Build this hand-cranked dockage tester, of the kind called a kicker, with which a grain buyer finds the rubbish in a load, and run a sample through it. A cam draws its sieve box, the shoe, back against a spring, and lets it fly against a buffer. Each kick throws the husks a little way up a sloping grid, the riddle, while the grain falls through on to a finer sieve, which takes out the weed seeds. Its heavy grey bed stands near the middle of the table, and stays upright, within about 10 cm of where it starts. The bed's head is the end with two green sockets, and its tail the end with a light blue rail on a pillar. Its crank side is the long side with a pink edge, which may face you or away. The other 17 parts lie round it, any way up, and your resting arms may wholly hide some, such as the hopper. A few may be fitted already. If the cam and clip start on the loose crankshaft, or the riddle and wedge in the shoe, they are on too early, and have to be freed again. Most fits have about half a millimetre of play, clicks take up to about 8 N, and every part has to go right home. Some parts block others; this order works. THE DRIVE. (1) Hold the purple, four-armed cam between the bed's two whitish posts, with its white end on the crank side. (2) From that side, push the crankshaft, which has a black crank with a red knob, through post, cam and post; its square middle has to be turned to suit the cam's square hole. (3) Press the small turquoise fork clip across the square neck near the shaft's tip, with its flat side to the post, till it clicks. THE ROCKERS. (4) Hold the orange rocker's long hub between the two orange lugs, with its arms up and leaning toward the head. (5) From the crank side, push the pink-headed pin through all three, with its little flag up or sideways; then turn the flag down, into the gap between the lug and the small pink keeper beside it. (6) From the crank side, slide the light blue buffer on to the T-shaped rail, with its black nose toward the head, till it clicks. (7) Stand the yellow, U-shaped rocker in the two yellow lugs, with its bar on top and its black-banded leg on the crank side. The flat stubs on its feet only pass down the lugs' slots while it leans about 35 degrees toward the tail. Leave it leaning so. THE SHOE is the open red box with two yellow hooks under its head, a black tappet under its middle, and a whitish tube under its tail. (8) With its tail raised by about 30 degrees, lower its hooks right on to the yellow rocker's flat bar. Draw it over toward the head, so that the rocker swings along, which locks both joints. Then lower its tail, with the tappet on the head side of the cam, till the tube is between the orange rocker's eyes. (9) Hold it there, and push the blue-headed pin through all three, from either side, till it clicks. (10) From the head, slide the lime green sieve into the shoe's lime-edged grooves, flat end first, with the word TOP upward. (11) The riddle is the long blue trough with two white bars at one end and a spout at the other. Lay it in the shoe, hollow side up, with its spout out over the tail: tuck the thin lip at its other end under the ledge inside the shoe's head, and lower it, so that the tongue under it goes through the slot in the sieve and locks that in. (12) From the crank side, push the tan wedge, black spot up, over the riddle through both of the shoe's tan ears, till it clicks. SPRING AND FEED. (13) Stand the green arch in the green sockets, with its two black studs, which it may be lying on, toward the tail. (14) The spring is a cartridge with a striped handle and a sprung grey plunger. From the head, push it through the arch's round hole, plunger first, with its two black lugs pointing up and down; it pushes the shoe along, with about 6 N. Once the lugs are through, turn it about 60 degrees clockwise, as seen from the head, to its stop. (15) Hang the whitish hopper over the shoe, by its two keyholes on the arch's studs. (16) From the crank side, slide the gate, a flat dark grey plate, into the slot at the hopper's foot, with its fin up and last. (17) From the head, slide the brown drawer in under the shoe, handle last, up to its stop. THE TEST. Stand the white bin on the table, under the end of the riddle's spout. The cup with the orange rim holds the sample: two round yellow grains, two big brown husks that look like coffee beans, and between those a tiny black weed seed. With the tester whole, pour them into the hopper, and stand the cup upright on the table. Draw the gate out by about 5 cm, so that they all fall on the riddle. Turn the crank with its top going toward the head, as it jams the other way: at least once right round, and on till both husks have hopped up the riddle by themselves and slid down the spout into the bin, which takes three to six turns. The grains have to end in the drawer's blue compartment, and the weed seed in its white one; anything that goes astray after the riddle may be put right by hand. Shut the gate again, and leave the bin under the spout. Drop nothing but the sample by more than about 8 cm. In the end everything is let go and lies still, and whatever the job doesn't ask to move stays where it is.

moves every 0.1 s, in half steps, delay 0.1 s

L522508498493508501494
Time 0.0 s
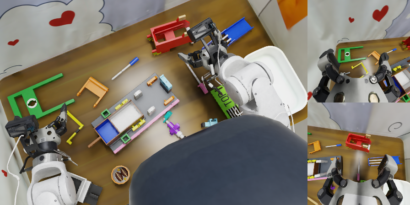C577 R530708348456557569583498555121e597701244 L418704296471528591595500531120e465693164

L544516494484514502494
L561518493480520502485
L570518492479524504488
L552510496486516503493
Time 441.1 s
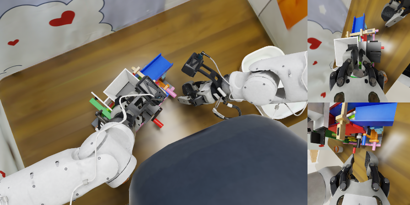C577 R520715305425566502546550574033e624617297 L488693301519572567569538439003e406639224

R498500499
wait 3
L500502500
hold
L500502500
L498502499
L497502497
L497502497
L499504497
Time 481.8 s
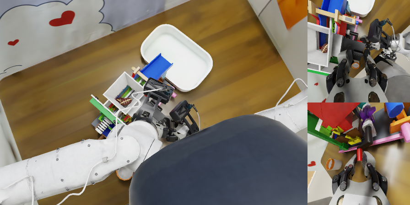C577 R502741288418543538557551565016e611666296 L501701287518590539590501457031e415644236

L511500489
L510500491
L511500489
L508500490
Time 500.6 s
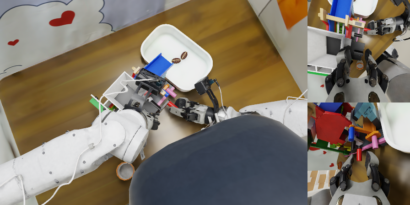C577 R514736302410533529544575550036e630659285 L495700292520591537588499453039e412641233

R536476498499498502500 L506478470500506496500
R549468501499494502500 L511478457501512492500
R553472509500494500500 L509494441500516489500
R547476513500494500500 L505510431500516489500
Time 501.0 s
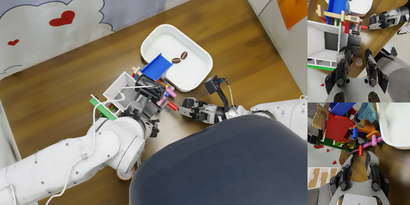C577 R521731301409532526541576551036e635653282 L496697286525590537586497448039e409640228

R527486509 L488522430499514491500
R508494508 L474528433499514491500
R499496502 L475524451499510493500
L466524456498506495500
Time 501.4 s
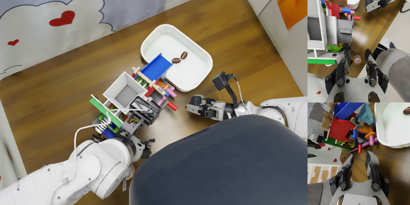C577 R526728302408532524540576551036e638649280 L493701274535587534580492440039e402642213

L458524456498508495500
L451528456498506495500
L448524463
L443520461498504499500
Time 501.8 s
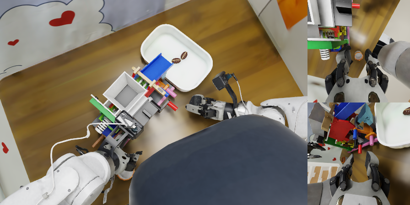C577 R526728302408532524540576552036e638649280 L483706266539586532576489436039e399639197

L441518465
L441514469
L448510474
L456508482498496499500
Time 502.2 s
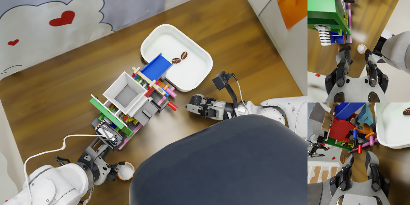C577 R526728302408532524540576552036e638649280 L472709260540586531575489435039e398634182

L463506485
L474506489
L480504492
L482502490499498502500
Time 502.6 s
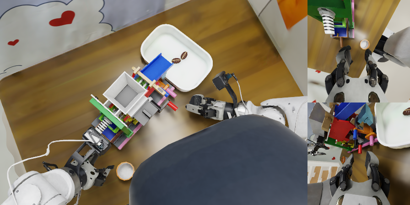C577 R526728302408532524540576552036e638649280 L465710258540586532576488436039e399631175

L483502493
L490502494
L490502494
L488504493
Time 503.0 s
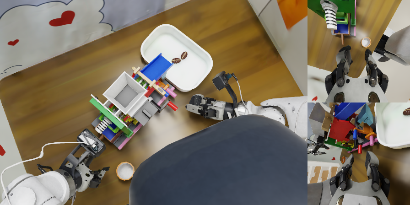C577 R526728302408532524540576552036e638649280 L461710256539586532577489437039e400629172

L488502493
L493502495
hold
hold
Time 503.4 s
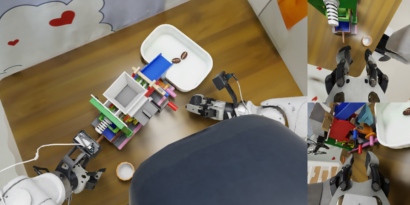C577 R526728302408532524540576552036e638649280 L459710255539587532577489437039e400628170

hold
hold
hold
hold
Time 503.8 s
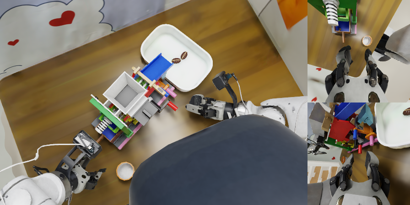C577 R526728302408532524540576552036e638649280 L459710255539587532577489437039e400628170

hold
hold
hold
hold
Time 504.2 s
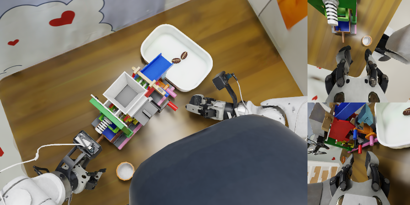C577 R526728302408532524540576552036e638649280 L459710255539587532577489437039e400628170

hold
hold
hold
hold
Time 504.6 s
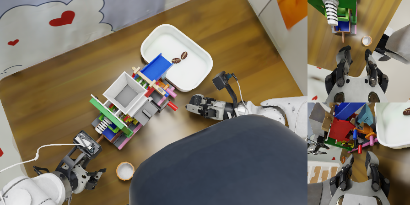C577 R526728302408532524540576552036e638649280 L459710255539587532577489437039e400628170

hold
hold
hold
hold
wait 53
done
